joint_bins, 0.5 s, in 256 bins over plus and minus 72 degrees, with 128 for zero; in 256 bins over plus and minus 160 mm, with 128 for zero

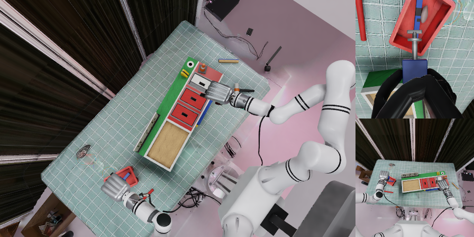R joints 28 -58 30 -132 -24 55 -74, 388 -244 181, 5 31 -95, 96 26 14, 55, tips -26 86 130, -44 129 153, -31 77 82, -45 76 74, -65 69 67. L joints -64 -62 -9 -113 -4 65 59, 467 294 176, 9 -24 -97, 99 7 7, 35, tips 21 93 121, 46 120 144, 39 79 96, 49 70 65, 58 73 48. Camera 351 26 1123, 10 -11 -99, -77 -63 -1

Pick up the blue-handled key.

128 128 128 128 128 128 128 151 128 128 128 128 128 128 128 128 128 128 128 128 128 128 128 122 124 117 118 119 141 119 0 128 128 128 128 128 128 128 128 128 128 128 128 128 128 128
